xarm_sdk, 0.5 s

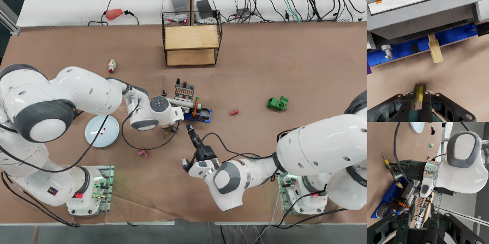R 201 17 229, 88 40 -26, 16 29 95, 35. L 266 134 14, 2 0 -100, -47 -88 -1, 10. Camera -57 34 1055, 33 2 -94, -1 -100 -2
right.set_servo_cartesian([201.1, 17.2, 229.4, 105.6, 10.9, 117.3])
right.set_gripper_position(358)
left.set_servo_cartesian([265.5, 133.6, 13.8, -179.5, -1.0, -28.3])
left.set_gripper_position(101)

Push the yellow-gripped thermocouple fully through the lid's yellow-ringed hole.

right.set_servo_cartesian([201.0, 17.4, 229.6, 105.7, 10.9, 117.3])
right.set_gripper_position(353)
left.set_servo_cartesian([272.9, 135.9, 73.2, -179.7, 1.2, -15.7])
left.set_gripper_position(0)
